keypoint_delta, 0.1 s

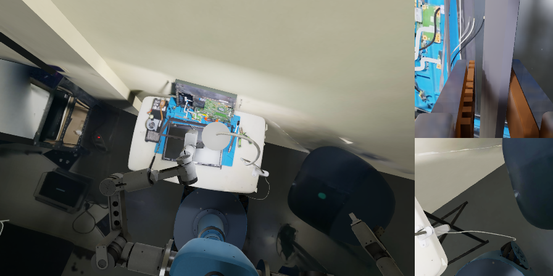R 556 922 -168, 10 84 52, 66 33 -67, 68. L -70 1149 175, 6 92 39, -13 39 -91, 11. Camera 1329, 0 99 16, 100 0 0

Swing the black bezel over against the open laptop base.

R500500500 L498511494508483545510459554
